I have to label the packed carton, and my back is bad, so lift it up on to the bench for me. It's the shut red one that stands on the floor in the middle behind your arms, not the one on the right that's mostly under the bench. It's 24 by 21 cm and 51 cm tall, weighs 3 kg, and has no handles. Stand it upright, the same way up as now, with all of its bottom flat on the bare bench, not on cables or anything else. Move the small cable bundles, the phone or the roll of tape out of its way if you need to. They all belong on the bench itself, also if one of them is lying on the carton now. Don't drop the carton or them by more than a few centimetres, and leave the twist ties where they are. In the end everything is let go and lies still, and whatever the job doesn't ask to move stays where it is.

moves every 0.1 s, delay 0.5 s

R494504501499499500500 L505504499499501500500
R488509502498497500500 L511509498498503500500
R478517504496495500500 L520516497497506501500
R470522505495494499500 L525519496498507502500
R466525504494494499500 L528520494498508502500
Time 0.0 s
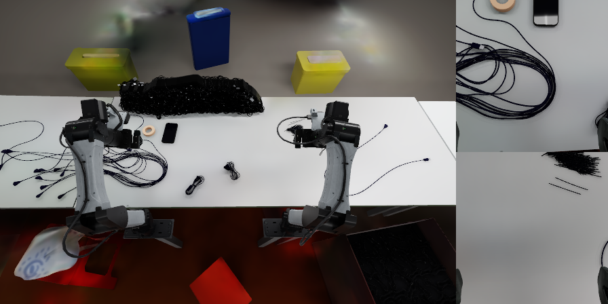C560 R579666364499588547600501502098 L404667363501589545600500498098

R479518502496498499500 L518510495500504502500
R480518503496498499500 L517510495500504502500
R476521504496497499500 L520514496500505502500
R468526504494495499500 L526519493499507502500
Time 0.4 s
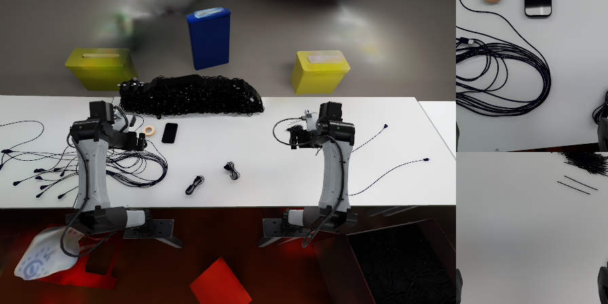C560 R576669365497589545600501506098 L407671362504591541600499494098

R479520502495498499500 L517512496500504501500
R479520502496499499500 L516512495500504501500
R475521502496498498500 L520514496501505501500
R468527502495496498500 L526520493499507502500
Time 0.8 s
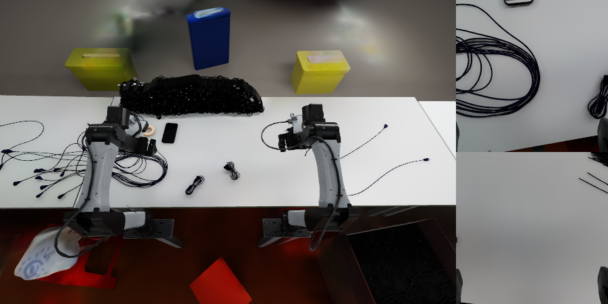C560 R565676366493591540599500516098 L417679361506593535599500484098

R479521502496498498500 L517512495500504501500
R480521500496498498500 L516512495500504501500
R476521501496497498500 L520515496501505501500
R468527500495496498500 L526521492499507501500
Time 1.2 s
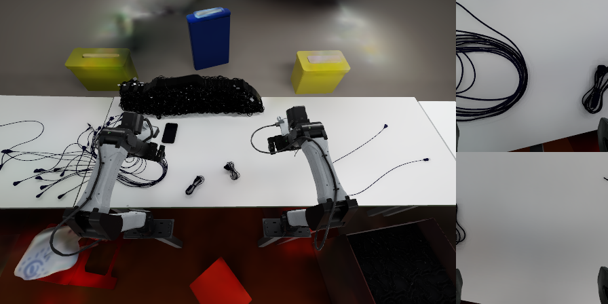C560 R557682367491593536598501521098 L423685359507595532598500478098

R479522500496498498500 L517513494500504501500
R479522499496499498500 L516513495500504501500
R476522500497498498500 L520517496500505501500
R468528499496496498500 L525523492498507502500
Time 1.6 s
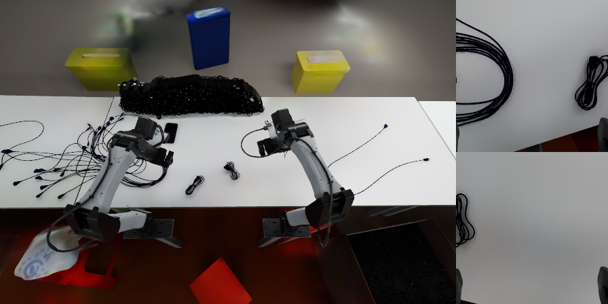C560 R548689367490594532596500528098 L430692357509596528596500470098

R479522498496498498500 L517517495499504502500
R480522497497498497500 L517518495499504502500
R476523498497497498500 L520519494499505501500
R469529496496495497500 L525525491498507502500
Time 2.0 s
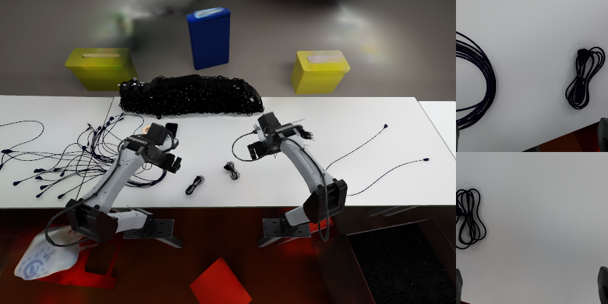C560 R538697367489596527594501535098 L438699354510596524592500462098

R479523496496498497500 L517518494498504501500
R481520496497498498500 L515516494499503501500
R482518498499499498500 L515514495500503501500
R481520497498498498500 L517516493499504501500
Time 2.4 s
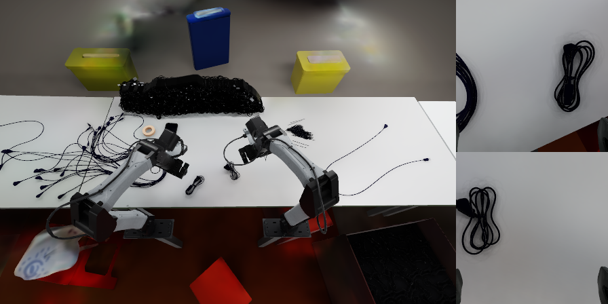C560 R530703367489597524592501540098 L444705351510597522590500456098

R484520495497498497500 L514515494499503501500
R487516497498499498500 L511512496500502501500
R489513498 L510509497500502501500
R493509499 L507506499
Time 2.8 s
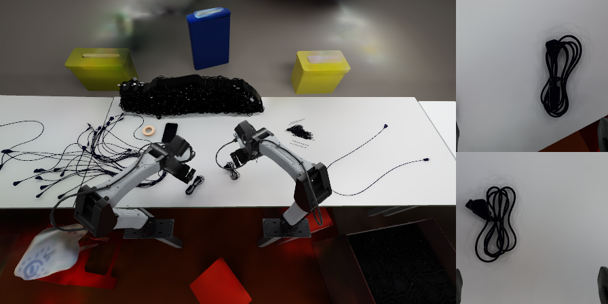C560 R520710366489597520589501546098 L451712348511598518586500449098

R495509498499500498500 L506505500
R494510498 L505505499501501500500
R493511498 L506506499501502501500
R493510498499500498500 L506506498
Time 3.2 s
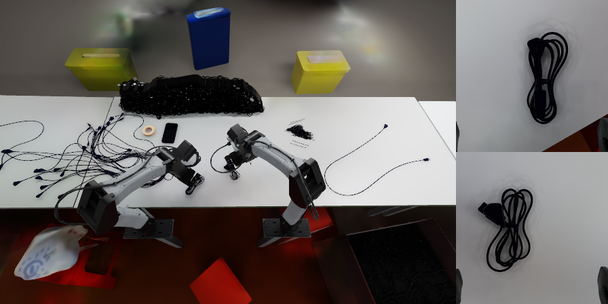C560 R515715365489598517587501549098 L455716346510598516584500446098

R494510498 L507506499500502501500
R496508499 L505504500
R497505500 L504503501
R498503500 L503500502
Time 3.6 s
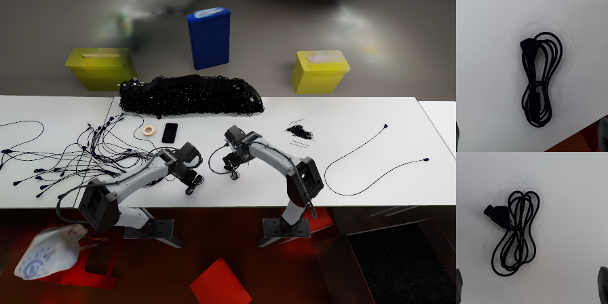C560 R513717365489598517587501550098 L457718345510598515583500444098

R498503500 L503500502
R499503500 L503500502
R499503501 L503500502
R499502501 L502500501
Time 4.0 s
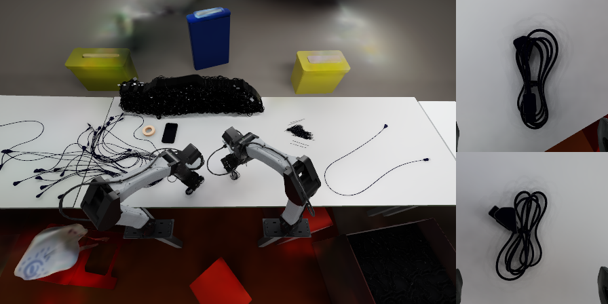C560 R511719364490598516586501551098 L458720344509599513582500443098

hold
hold
hold
hold
R499501500499502501500 L500505501498501502500
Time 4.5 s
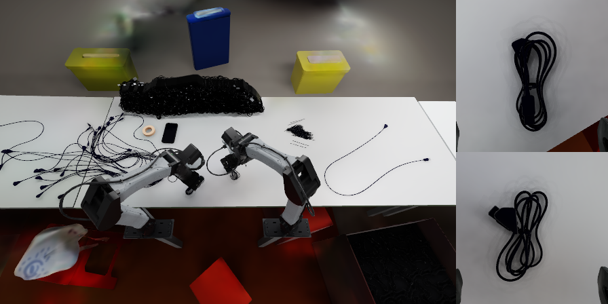C560 R511720364491598516586500550098 L459720344510599514582500442098

R499503499497506500500 L501510501495502504500
R499507496494512500500 L502523501491504507500
R498510495492516500500 L503530503489505508500
R496504497495513501500 L504519504492505505500
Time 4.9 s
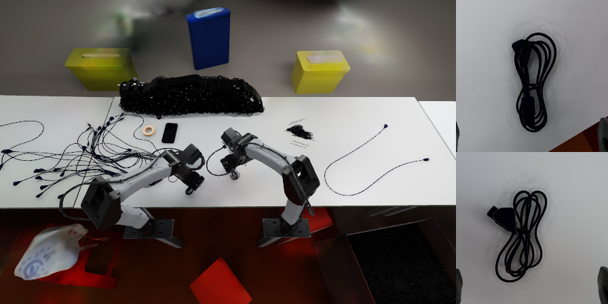C560 R511720364491598516587500550098 L459720344510599514582500442098

R495504497495515501500 L506517506496505501500
R494505495494517501500 L509518508499504498500
R494512495492520500500 L506522506498503499500
R495518494492522500500 L500524499497503500500
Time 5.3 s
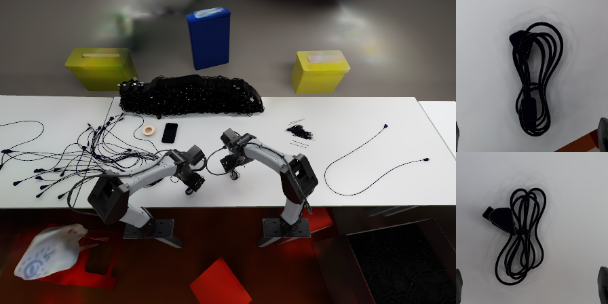C560 R511722364493599514589500545098 L458725344504600508582502442098

R495523494493520500500 L498520496497502500500
R495527494494518500500 L497515496497502500500
R496528494495512501500 L498508497497502499500
R500529491495508500500 L499504497498502499500
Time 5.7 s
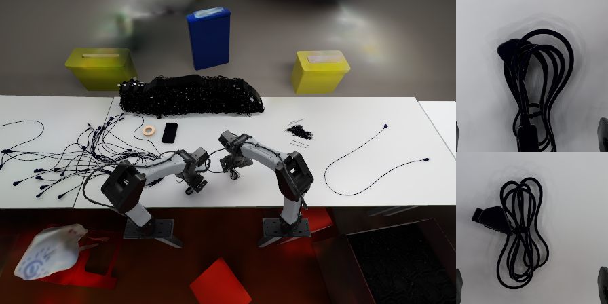C560 R511726362498600508596500529098 L460736345498600502579503439098

R502523490495504500500 L498503497498501499495
R502517491496502500500 L498503497498501499495
R501510492496501501500 L498503497498501500492
R501506493496501501500 L497503498498501500492
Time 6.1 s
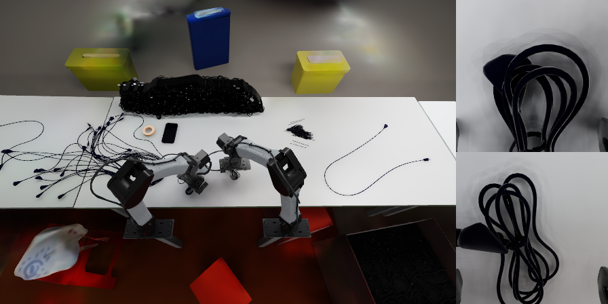C560 R510734362501600504599499511098 L460742345497600501579503438098

R501504493497501501495 L497502498498501500492
R501504493497500501495 L497502499499501501492
R501504493497500501492 L497502499499500501492
R501503494497500501492 L497502498499500501492
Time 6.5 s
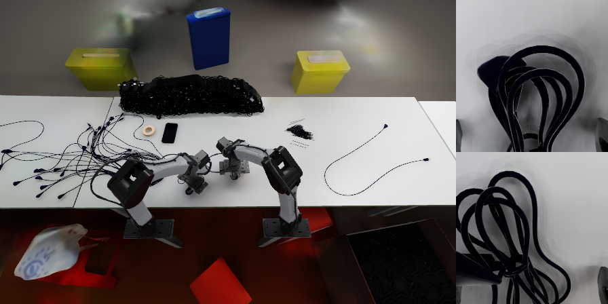C560 R510740361501600502600498506098 L460742345498600500579502438094

R501502495497500500492 L497502499499500501492
R502502496498500500492 L498502498499500501492
R502502497499500500492 L498502498499500501492
R502502498499500499492 L499502498499500501492
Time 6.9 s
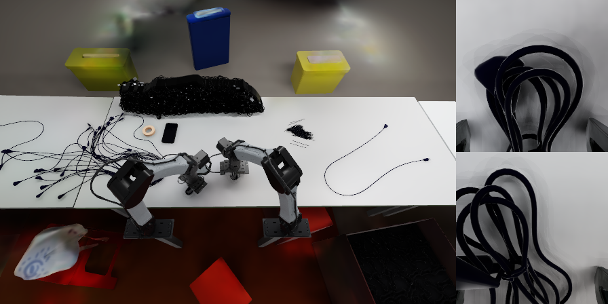C560 R510741361501600501600499505092 L460742344499600500578501437080

R503502497499500499492 L499502498499500501492
R502502498499500499492 L499502499499500501492
R502502498499500499492 L499502499499500500492
R502502498499500499492 L499502499499500500492
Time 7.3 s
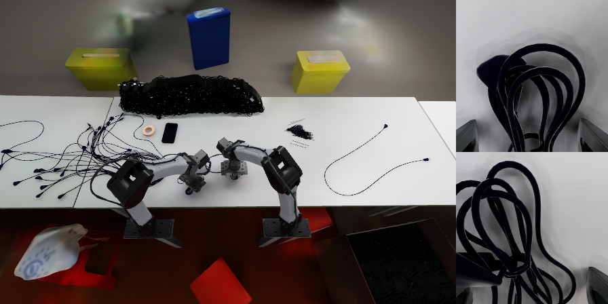C560 R510741360500600500600500505081 L460742345499600500578501437070

R502502498499500499492 L499502499499499500492
R502502499499500499492 L499502499499499500492
R501502499499500499492 L499502499499500500492
R501502500500500500492 L499502499499500501492
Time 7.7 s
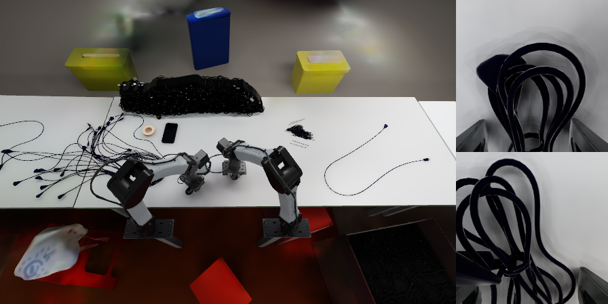C560 R510741360500600500600500505068 L460742344499600500578501437057

R501502500500500500492 L500502499500500501492
R500502499499500500492 L500502499500500500492
R500502499499500500492 L500502498499500500492
R499502499499500501492 L500502498499500500492
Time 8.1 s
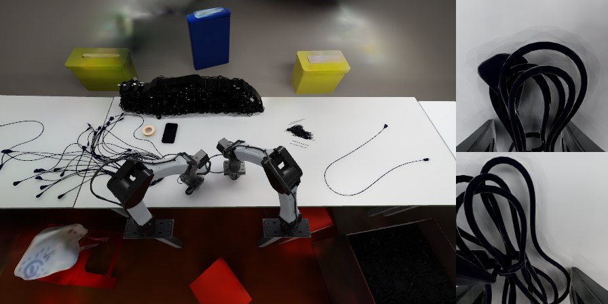C560 R510741360501600500600499505056 L460742345499600499578501437045

R499502499499500501492 L500502498499500500492
R499502499499500501495 L500502499500500500492
R499503499499500501492 L500502499500500500492
R499504499499500500495 L500502499500500500492
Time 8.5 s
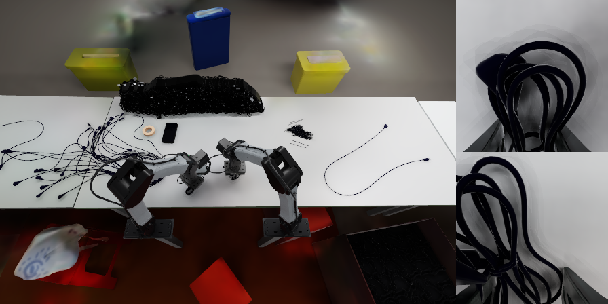C560 R511741360502600500600498505046 L460742345499600499578501437033

R499504498499500500495 L500502498499500500495
R500505498498500500492 L500502498499500500495
R500505498498500500495 L500502499499500500506
R500505498498500500492 L500502499
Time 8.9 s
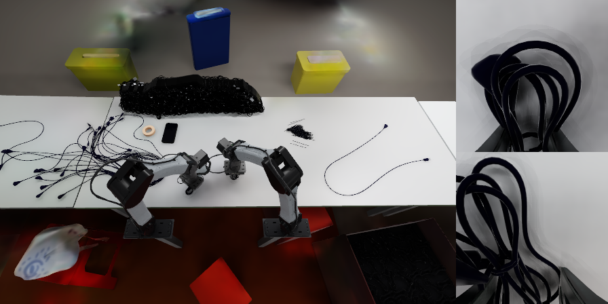C560 R511741360502600501600498505043 L460742345499600499578501437025

R501505498498500499492 L499502499
R501505498498500499495 L500502499
R501506498498500500492 L500502499
R500506498498500500495 L500502499
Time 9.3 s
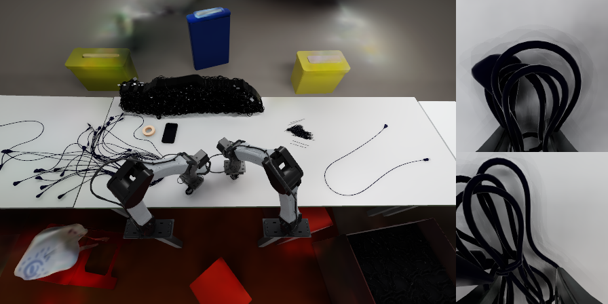C560 R510740360501600501600499505038 L460742345499600499578501437024

R501506497498500500495 L499502499
R501506497498500500506 L500502499
R501506497 L500502499
R501506497 L500502499
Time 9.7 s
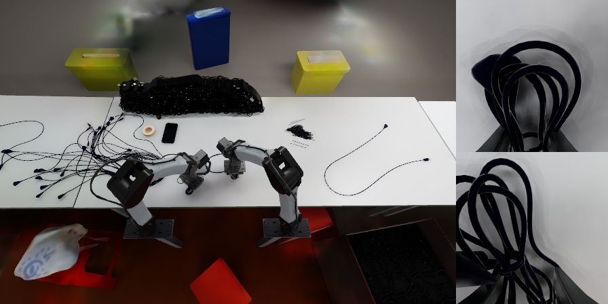C560 R510740360501600501600499505035 L460742345499600499578501437024

R500506497 L500502499
R501506497 L500496499
R501506497 L500491500
R501506497 L502476501
R501506497 L503462502
R501506497 L510461510504499496500
R500501497 L517451518509499492500
R500496497 L516443517509500492500
R500496498 L516448516509500492500
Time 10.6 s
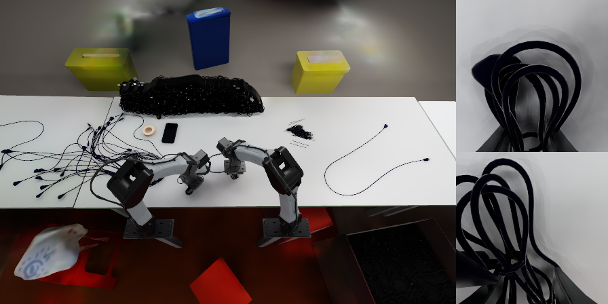C560 R510740360501600501600499505034 L459742343497600498578501437024

R498481500 L516454517510500491500
R498469500 L512459512508499493500
R496468502500500501506 L512463511508499493500
R492463509504500503500 L513468513509500492500
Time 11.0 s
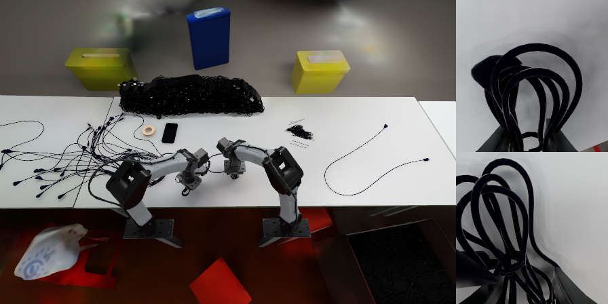C560 R510740360501600501600499505034 L456735341491599491578501437024

R491459512506500504506 L512473512508499492500
R491458512506500505500 L511475511508499493500
R491459512507500506506 L511475511508499493500
R500500500500500500500 L500500500500500500500
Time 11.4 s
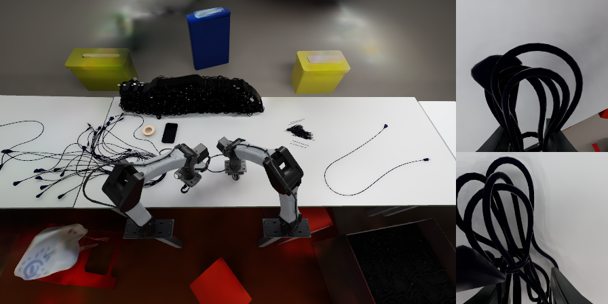C560 R512738358504600497600497505030 L457728341492599492578501437024

R500500500500500500506 L500500500500500500500
R502500499 L498504498
R500496502501500500506 L498504498
R500495503 L498504498
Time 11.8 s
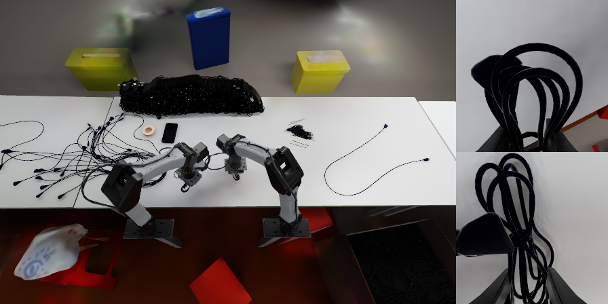C560 R512733357505600493600495505026 L457726342492599492578501437024

R500495503502500500506 L498504498
R500495503 L498504498
R500495503502500500506 L498504498
R500495503 L498504498
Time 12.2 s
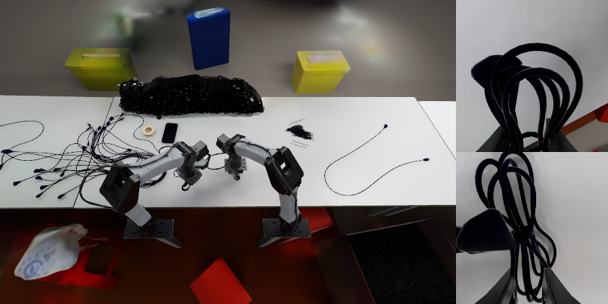C560 R512733356505599491600495505020 L458724343495600495578501437024

R500495503502500500506 L498503498
R500495503 L498502498
R500495503502500500506 L499502498
R500495503 L499501499
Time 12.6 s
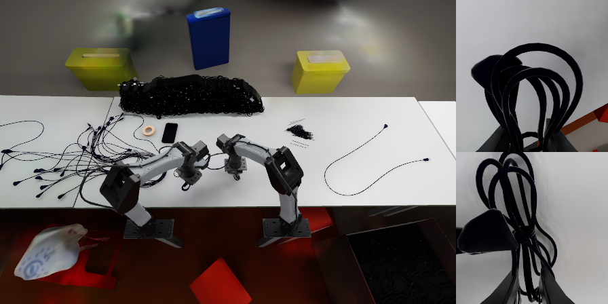C560 R512733356505599491600496505016 L458724343494600495578501437024

R500495503502500500506
R499496503
R499496503
R498497502501500501506
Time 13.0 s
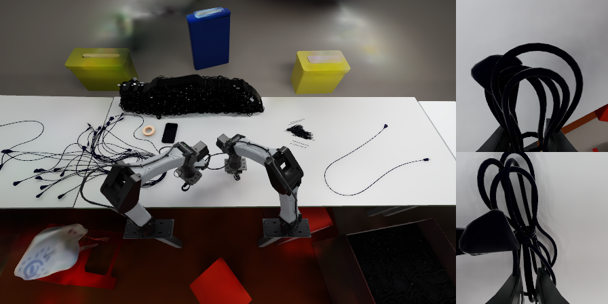C560 R512733356505599491600496505012 L458725343494600494578501437024

R498498502
R498498501
R497499501500500501506
R497499501
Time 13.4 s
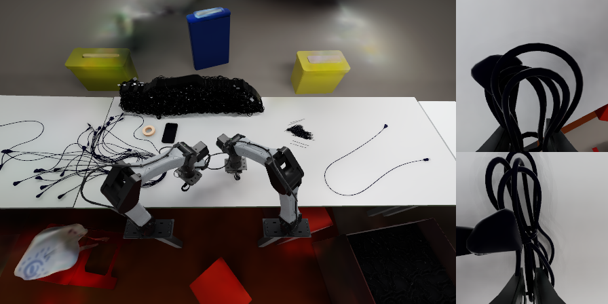C560 R512732356506600492600495505009 L458725342494600494578501437024

R497499501
R497500499
R498500499499500501506
hold
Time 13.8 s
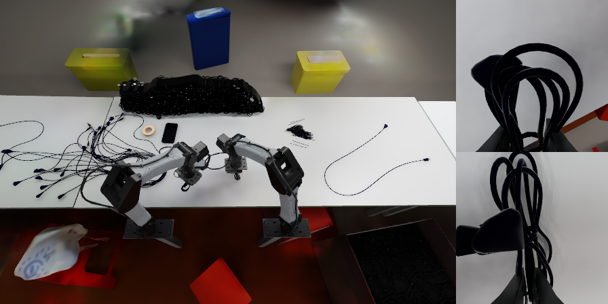C560 R513732357506600493600494505007 L458725342494600494578501437024

hold
hold
hold
R499498499
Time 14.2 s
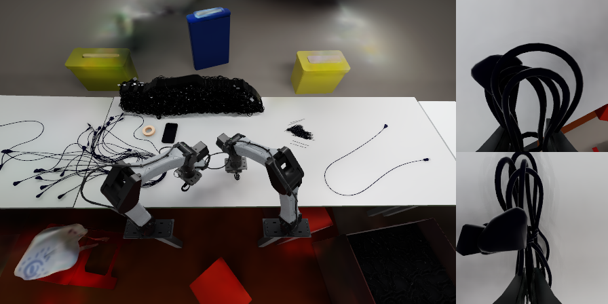C560 R513732357506600493600494505006 L458725342494600494578501437024

R499495499
R499490500
R501486499
R501485500
R501485501
R502489501
R502492500
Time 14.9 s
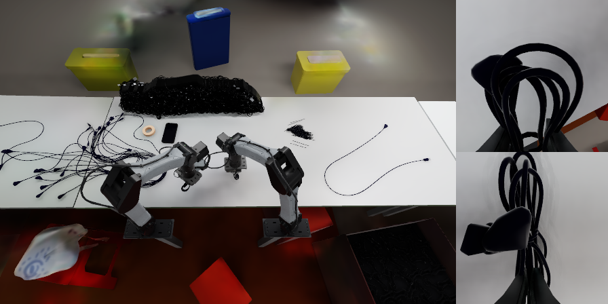C560 R512731357505600493600495505005 L458725342494600494578501437024

R502494500
R502495500
R502495500
R502495500
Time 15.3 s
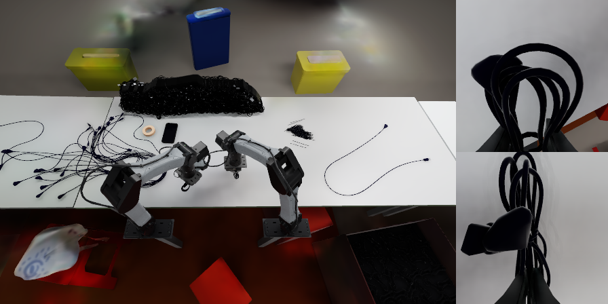C560 R511727357506599491600495505005 L458725342494600494578501437024

R502495500
R501497500
hold
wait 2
R505500501 L496500500500502500500
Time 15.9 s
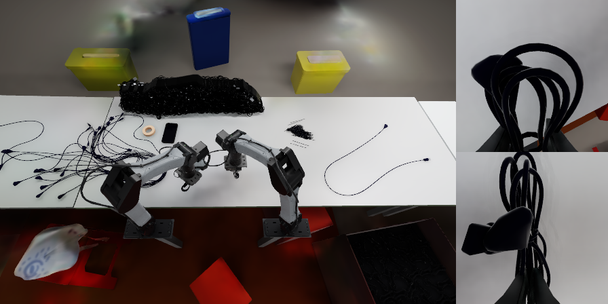C560 R512726357505600492600495505005 L458725342494600494578501437024

R509500503501500498500 L492500500500505499500
R522501505501500496500 L481500500500513498500
R534502507501500493500 L474498501502520496500
R548504509501500490506 L475497502503522494500
R556507508500500488500 L479498502504523494500
R557508507500499487500 L483501503505523494500
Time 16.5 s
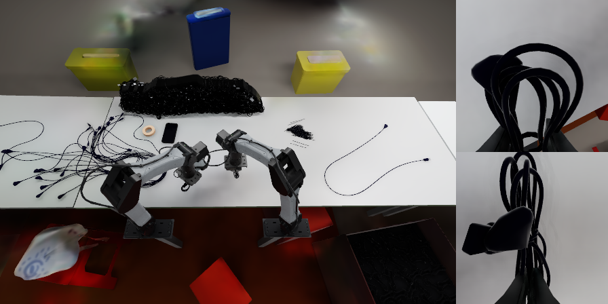C560 R512725357505600492600496505005 L457725342493600493578501437024

R557508504499498487500 L484507501504522495500
R557507503499498487500 L484510501505521495500
R557506502499498486500 L485513500504520496500
R557506501498498486500 L489514501504517497500
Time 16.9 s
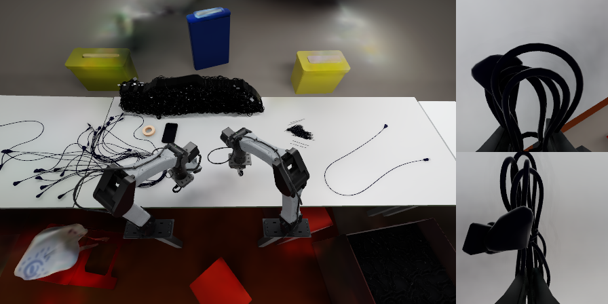C560 R517724359506600494600494503004 L448727341493599491571499429024

R557506500498498485500 L495515503504513497500
R557507499497498485500 L497516503504510498500
R558507498497498485500 L498515502503507498500
R558507497497498485500 L499514502502505499500
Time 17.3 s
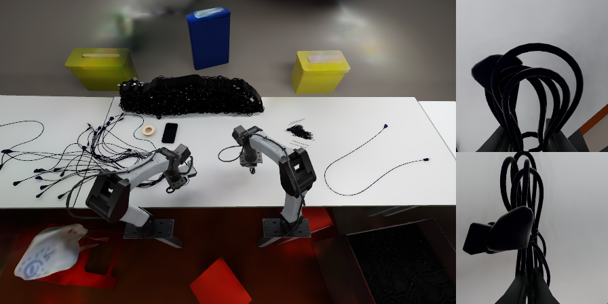C560 R533724362517599496599483501004 L441731340496600493555497416024

R554507498497499485500 L500513502501503499500
R552509497497499486500 L500511502
R552511497497499486500 L500510501
R546516494496499488500 L501506502
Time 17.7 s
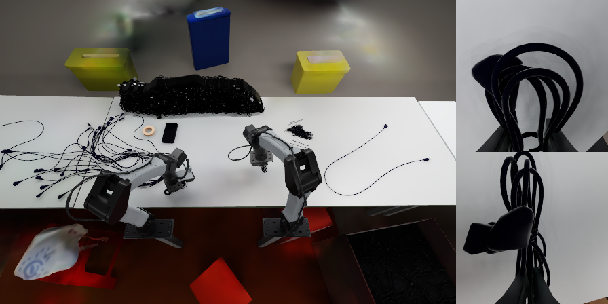C560 R548724364527596496596473499004 L438737339497600496545497411024

R538518494496498489500 L501505502
R527520493496498492500 L501504502502502500530
R521522492495498494500 L501504502502502500530
R516521491494498495500 L500504503502502500516
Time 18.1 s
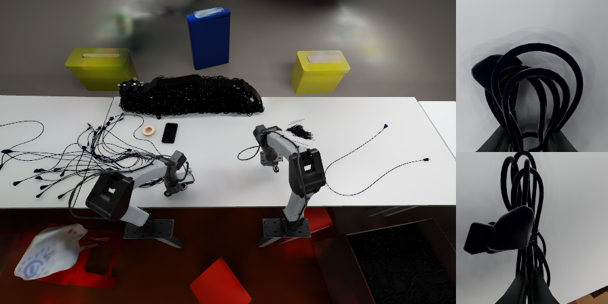C560 R563725365537593494593462497004 L438741339497600496543497410024

R500500500500500500500 L500500500500500500500
R500500500 L500500500500500500500
hold
R502502501 L501500502
